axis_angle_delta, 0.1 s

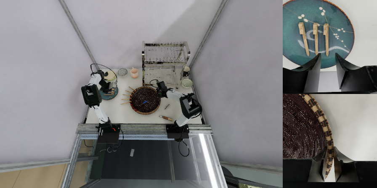R 327 -169 46, 52 10 -85, 21 -98 1, 14. L 356 370 86, -1 -24 -97, -100 -5 2, 32. Camera -190 -4 979, 50 2 -87, 1 -100 -2

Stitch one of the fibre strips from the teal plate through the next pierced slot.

right position: -0.4 -0.6 -0.3; rotation: -0.84 0.54 -0.04 1.8; gripper: 0.0
left position: 0.9 -0.8 -0.1; rotation: -0.96 -0.20 -0.19 2.5; gripper: 3.2
